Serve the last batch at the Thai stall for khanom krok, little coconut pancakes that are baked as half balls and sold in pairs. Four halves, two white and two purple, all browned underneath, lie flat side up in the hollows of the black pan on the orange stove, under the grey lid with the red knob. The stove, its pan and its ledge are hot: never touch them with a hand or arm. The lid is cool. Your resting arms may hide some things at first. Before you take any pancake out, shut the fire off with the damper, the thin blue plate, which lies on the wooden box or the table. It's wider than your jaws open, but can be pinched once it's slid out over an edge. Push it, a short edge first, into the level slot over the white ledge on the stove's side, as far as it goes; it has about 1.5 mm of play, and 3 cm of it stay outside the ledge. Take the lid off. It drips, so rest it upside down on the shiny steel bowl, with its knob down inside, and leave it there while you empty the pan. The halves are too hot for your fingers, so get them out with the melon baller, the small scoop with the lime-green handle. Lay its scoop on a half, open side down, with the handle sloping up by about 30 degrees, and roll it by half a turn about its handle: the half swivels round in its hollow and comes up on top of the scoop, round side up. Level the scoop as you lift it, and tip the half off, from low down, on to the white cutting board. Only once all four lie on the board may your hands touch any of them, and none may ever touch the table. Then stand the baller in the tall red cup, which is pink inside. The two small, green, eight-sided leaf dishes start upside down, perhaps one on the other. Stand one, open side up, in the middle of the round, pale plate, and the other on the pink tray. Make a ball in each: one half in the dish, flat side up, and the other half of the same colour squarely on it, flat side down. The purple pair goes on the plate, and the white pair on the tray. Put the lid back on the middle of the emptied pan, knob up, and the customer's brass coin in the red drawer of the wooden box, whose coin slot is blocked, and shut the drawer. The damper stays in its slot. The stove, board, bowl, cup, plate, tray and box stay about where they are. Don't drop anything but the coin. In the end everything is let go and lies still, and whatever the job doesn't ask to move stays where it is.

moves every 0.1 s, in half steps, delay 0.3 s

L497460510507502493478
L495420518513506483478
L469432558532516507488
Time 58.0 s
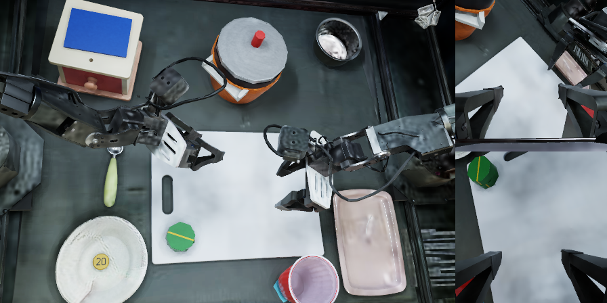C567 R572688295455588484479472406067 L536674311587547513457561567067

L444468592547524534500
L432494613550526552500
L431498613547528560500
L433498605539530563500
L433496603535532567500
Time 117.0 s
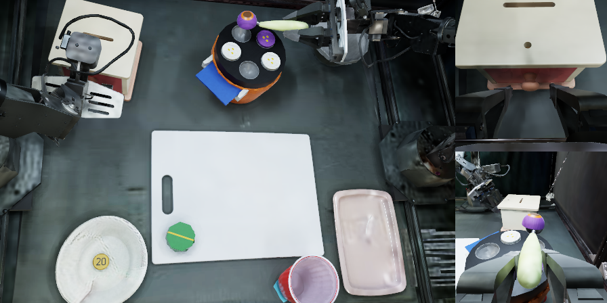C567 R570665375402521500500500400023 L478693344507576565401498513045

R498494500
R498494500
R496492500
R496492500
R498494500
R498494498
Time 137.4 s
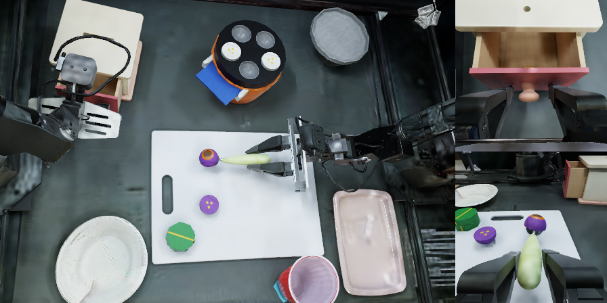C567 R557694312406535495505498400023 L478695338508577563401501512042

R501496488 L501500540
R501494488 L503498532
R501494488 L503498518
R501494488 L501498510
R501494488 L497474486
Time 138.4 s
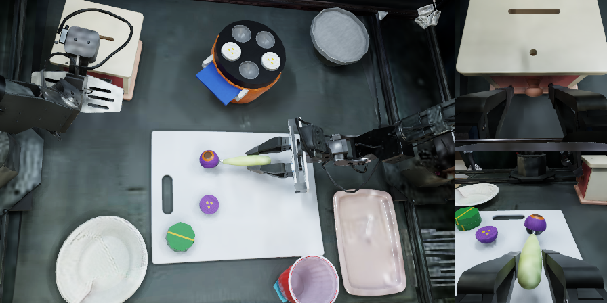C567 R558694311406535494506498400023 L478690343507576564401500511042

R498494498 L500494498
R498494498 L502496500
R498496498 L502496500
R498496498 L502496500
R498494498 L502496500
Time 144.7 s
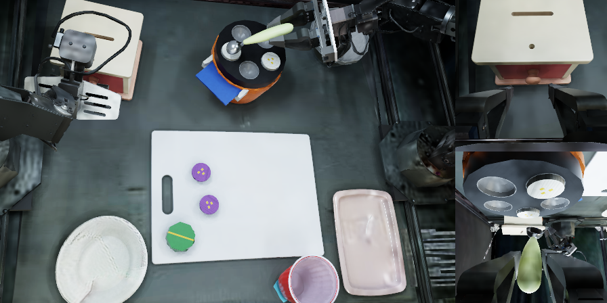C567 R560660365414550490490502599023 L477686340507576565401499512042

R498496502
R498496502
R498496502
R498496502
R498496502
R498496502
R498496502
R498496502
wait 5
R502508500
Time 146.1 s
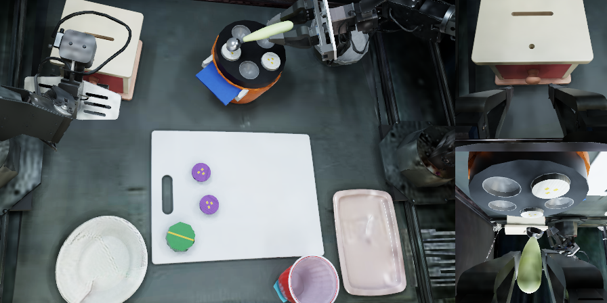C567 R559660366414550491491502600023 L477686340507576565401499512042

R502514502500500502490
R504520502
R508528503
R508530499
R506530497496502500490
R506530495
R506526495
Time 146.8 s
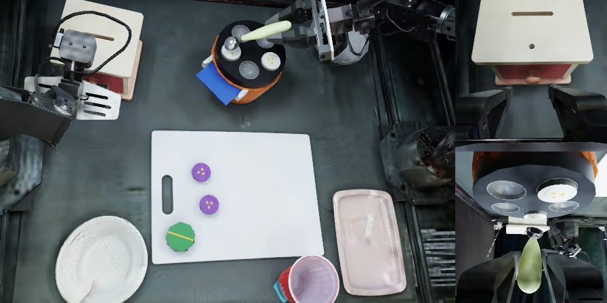C567 R559662368413548492491500600023 L477686340507576565401499512042

R506520495
R506516495
R506512495
R506510495
R506512495
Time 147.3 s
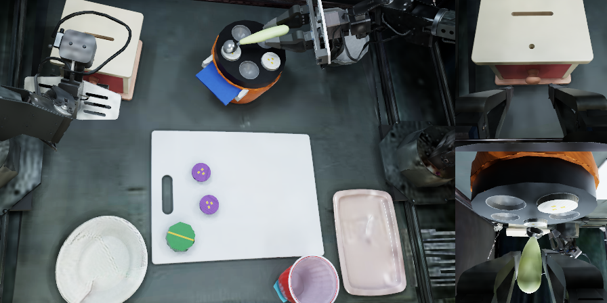C567 R559665368412547492491500600023 L477686340507576565401499512042

R506512495
R506512495
R506512495
R506512495
R504506496
R502504498
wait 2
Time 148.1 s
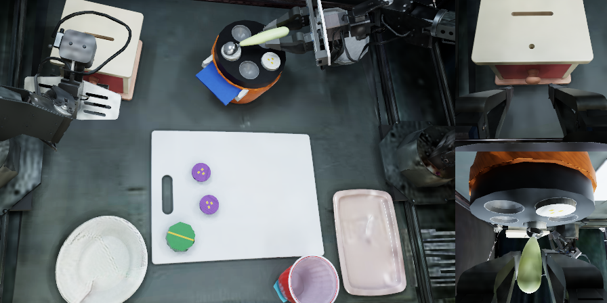C567 R560666367413548492491501600023 L477686340507576565401499512042

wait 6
R502500500484508499490
R502502502470518498490
R502502502448530496490
R500502502434538495490
R502502500424544494490
R502504500420546493490
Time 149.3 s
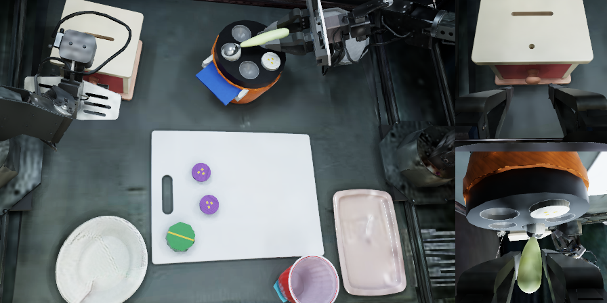C567 R560667367413548492502520598023 L477686340507576565401499512042

R502506496418546493490
R502504496418546493490
R502504496418548493490
R500502494418548493490
R501500492418546495490
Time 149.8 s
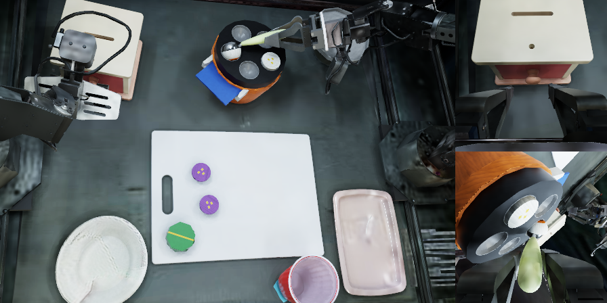C567 R561669369413549494536572559023 L477686340507576565401499512042

R503500492418546493490
R503498490418548493490
R503496490418548493490
R503494492418548493490
R503492490418548493490
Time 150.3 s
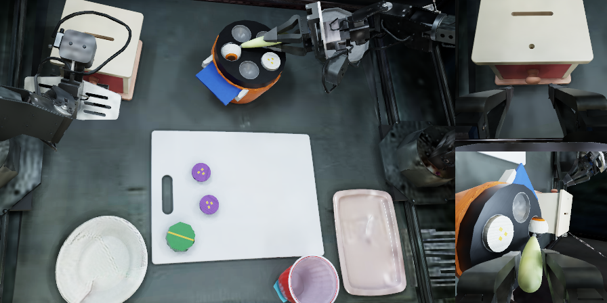C567 R562671368414550494551585485023 L477686340507576565401499512042

R501490490418548493490
R499488490420546495490
R499486490426542496490
R497482490430540496490
R497480492442534497490
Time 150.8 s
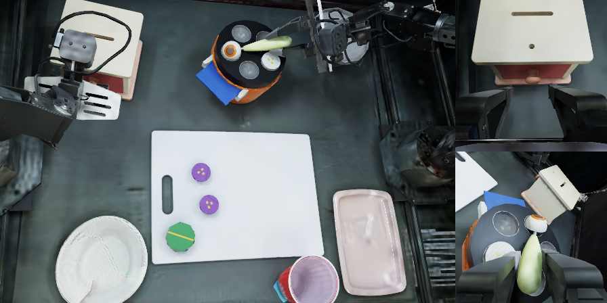C567 R563672367415552494535548419023 L477686340507576565401499512042

R495476494452528498490
R494474496466520501490
R492474497478514502490
R494464498489506515490
R498454500496500526490
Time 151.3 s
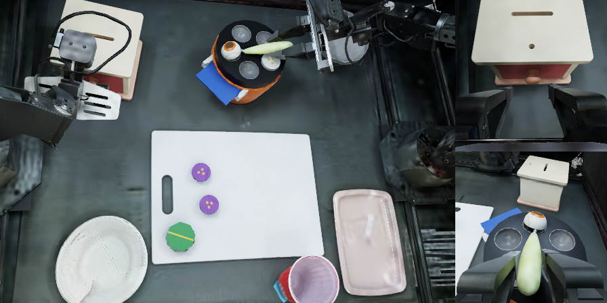C567 R564672365416553492511503401023 L477686340507576565401499512042

R502458500497500536490
R504466502495502540490
R502472500493502540490
R502478500493502536490
R500486500494502522490
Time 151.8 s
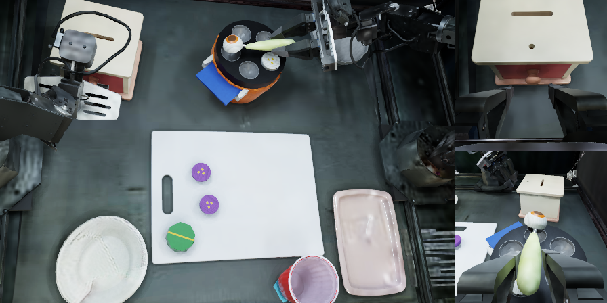C567 R564666365408538490510500401023 L477686340507576565401499512042

R498490502495502512490
R498494500
R498496500
hold
R500496500
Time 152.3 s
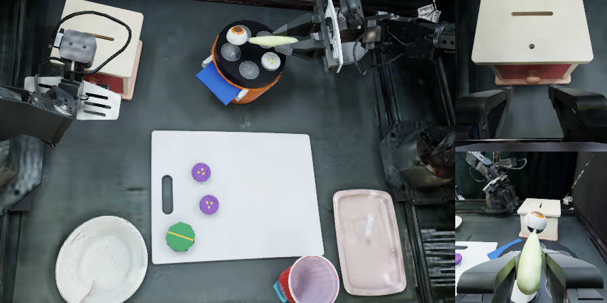C567 R564664365403523490510499400023 L477686340507576565401499512042

hold
hold
R498496500
R498496500
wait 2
R507488464500500496490
R516480427501502490490
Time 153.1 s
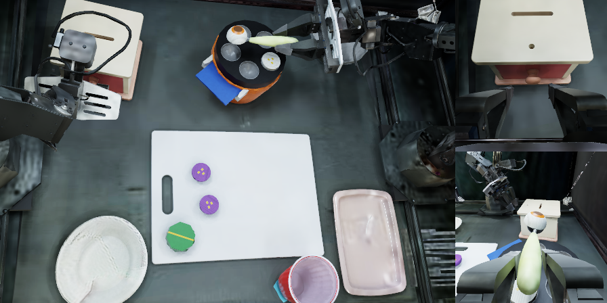C567 R564664365403523491509499400023 L477686340507576565401499512042

R521484391501500488490
R522498377503498486490
R524520380501500486490
R525536386501502486490
R525554392499502488490
R524566398499502488490
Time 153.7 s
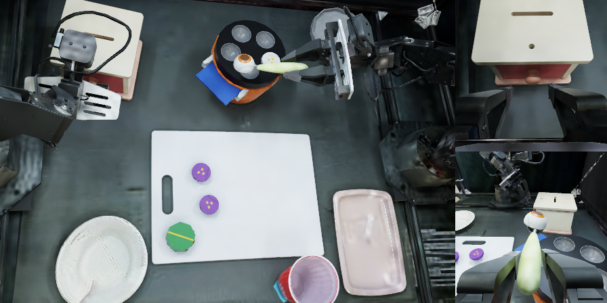C567 R568664345406532492508499400023 L477686340507576565401499512042

R522576405497502488490
R520584409495502488490
R515588435493504489490
R510582455495504494490
R505566482496504496490
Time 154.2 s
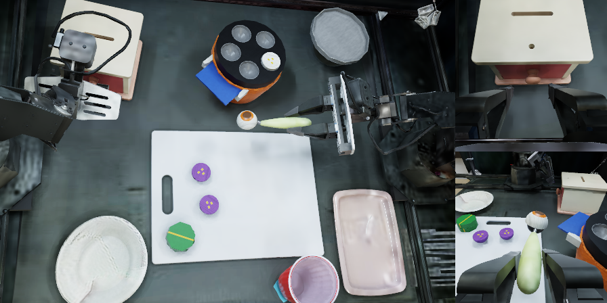C567 R573678322409540493508501400023 L477686340507576565401499512042

R503554492
R502532494
R502514494
R503506492
R503504492
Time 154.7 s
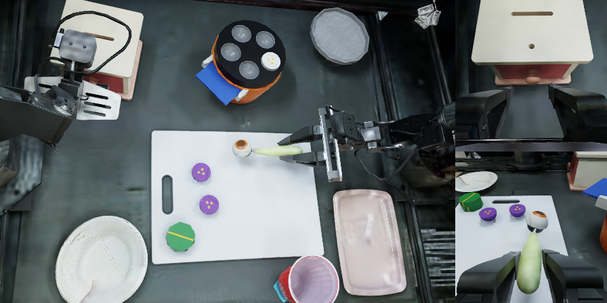C567 R574692317410543494505498400023 L477686340507576565401499512042

R503502492
R503502490
R503502492
R503502492
R503502492
R503502492
R503502492
R503502492
R500502494
hold
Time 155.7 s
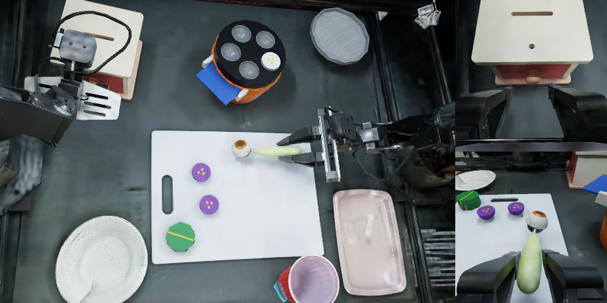C567 R574692317410543494505498400023 L477686340507576565401499512042

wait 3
R500510500500500496490
R498518500501500490490
R498520500501500490490
R492514499501500492490
R492506501528488498490
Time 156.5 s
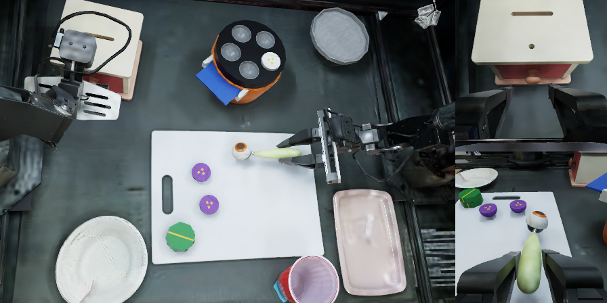C567 R575695317411546494506498400023 L477686340507576565401499512042

R492500503554476502490
R492496503568470506490
R492496505570470508490
R492496505564474507490
R493494507558476507490
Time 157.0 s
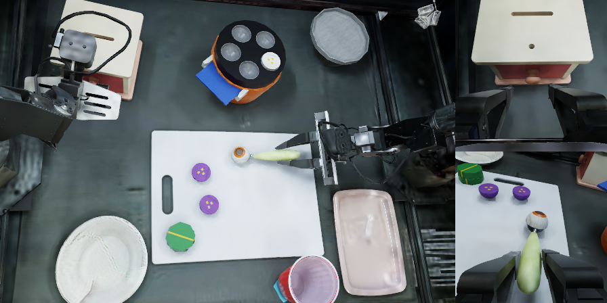C567 R575697317413550496519527406023 L477686340507576565401499512042

R496496504534486505490
R498498504512496503490
R499498510
R503500514
R504500526
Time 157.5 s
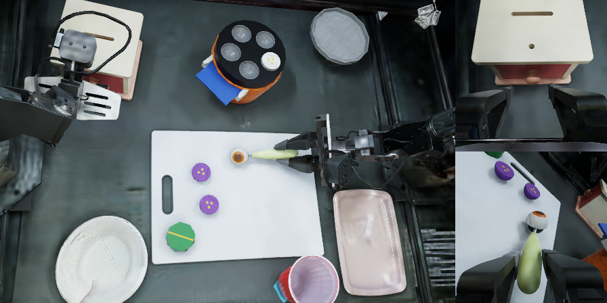C567 R574696318411546500531560426023 L477686340507576565401499512042

R507500533
R507498535
R507498533
R506496529
R504494526
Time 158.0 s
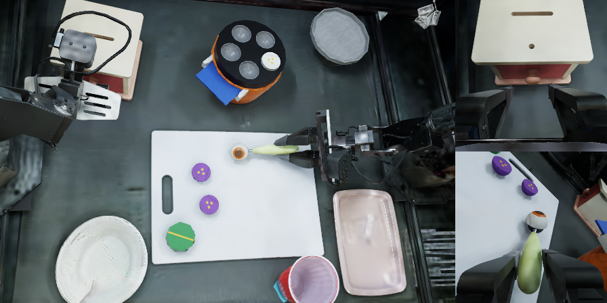C567 R575697322412547500532560427023 L477686340507576565401499512042

R498446522504500504490
R495400518510498505490
R473378532539482517490
R454380546566468528490
R453390562584464531490
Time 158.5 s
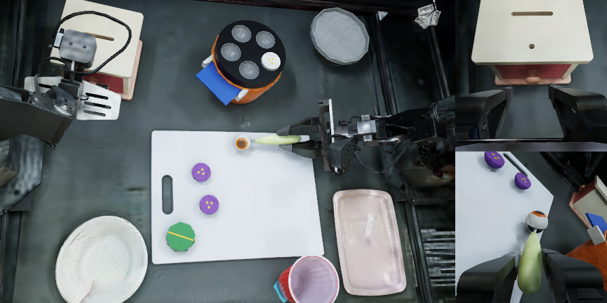C567 R576691326412547500533563429023 L477686340507576565401499512042

R457394563592462530490
R467402559594462526490
R477408558596464524490
R489420559597466518490
R497426560597468516490
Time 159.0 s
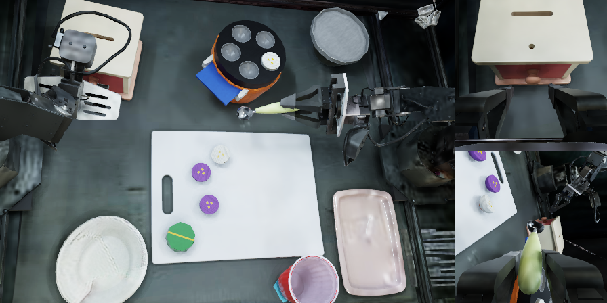C567 R568669336405531496531595492023 L477686340507576565401499512042

R509438563599468510490
R517446566600468506490
R528458569600470498490
R536468571601470494490
R546478570595472488490
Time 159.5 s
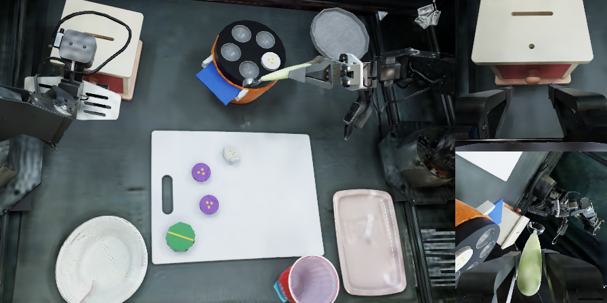C567 R569657347404528490514572567023 L477686340507576565401499512042

R550484572588474485490
R541500560565482487490
R530512547547488492490
R516520529526496496490
R504524518510500499490
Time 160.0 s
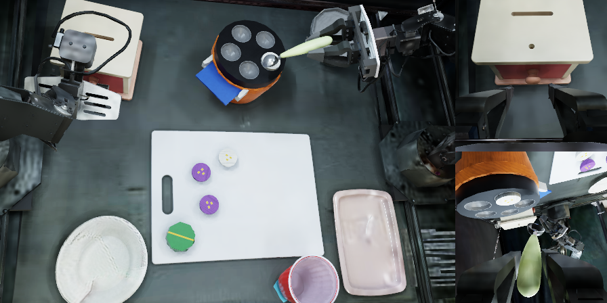C567 R579656359410543492497513599023 L477686340507576565401499512042

R501516514
R501508514
R501500514500506502490
R501500512500506502490
R501498512
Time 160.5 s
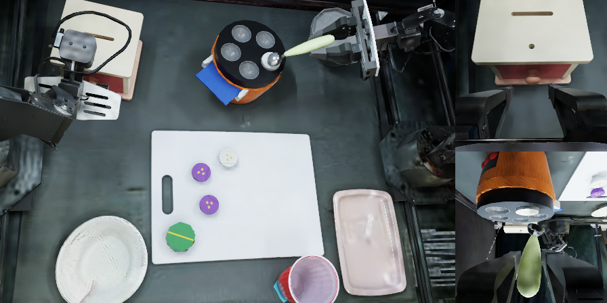C567 R580660361411546492492502600023 L477686340507576565401499512042

R501498512
R501498512
R501498514
R501498514
R501496514
R501496514
R501496514
R501496514
R501496514
R499496510
R500496506
R500498504
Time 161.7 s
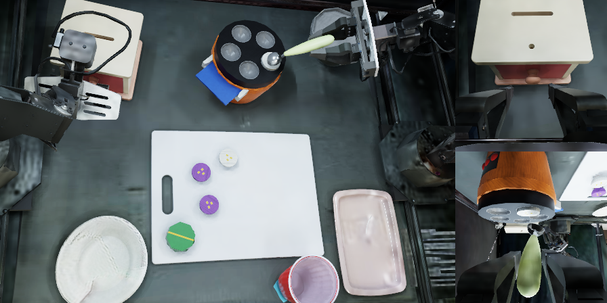C567 R581660362411545494494502600023 L477686340507576565401499512042

R498498504
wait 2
R500504502
R500510504
R500514504502500502490
R502520504
R504520502
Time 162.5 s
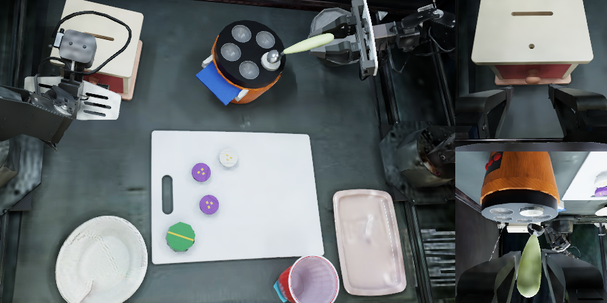C567 R580661363411545494495502600023 L477686340507576565401499512042

R502520502498502502490
R502518500
R502516498
R502510498
R502506500
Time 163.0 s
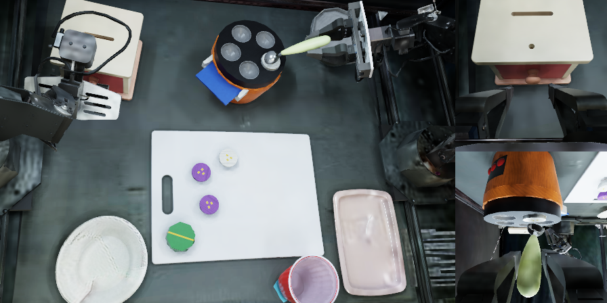C567 R580664364410543495495501600023 L477686340507576565401499512042

R502504500
hold
hold
hold
hold
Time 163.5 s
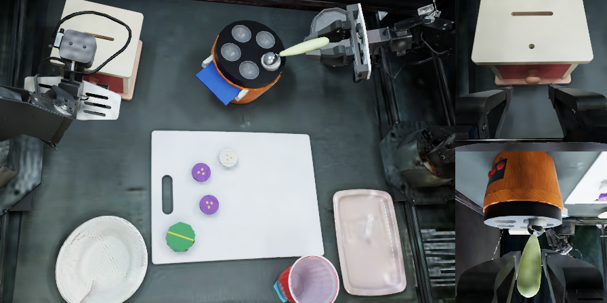C567 R580665364410543495495501600023 L477686340507576565401499512042

hold
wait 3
R500500500484508501490
R502502502470518500490
R502504502448530500490
R504506504434538497490
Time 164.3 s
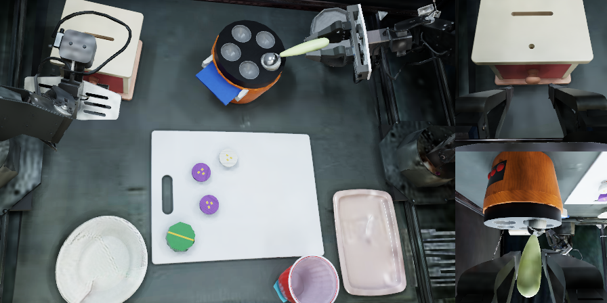C567 R581666364410543495497504600023 L477686340507576565401499512042

R504506502424544498490
R502504500420548497490
R502504496418548497490
R502506494418546497490
R502506494418546497490
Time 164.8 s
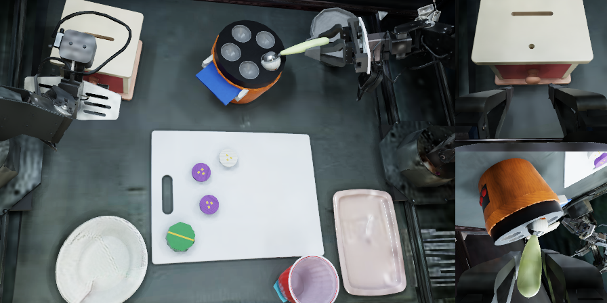C567 R582668366410544500527553580023 L477686340507576565401499512042

R502508494418546495490
R503504492418546495490
R503502492420548495490
R501498492420548497490
R501498492420546497490
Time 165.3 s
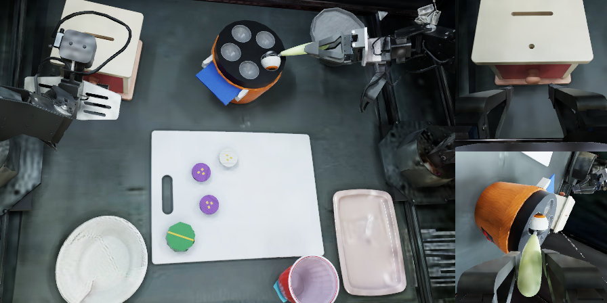C567 R583670366413549503549586514023 L477686340507576565401499512042

R501494492420546497490
R499492494420546495490
R499490492420548495490
R497488492420546497490
R497486492426542498490
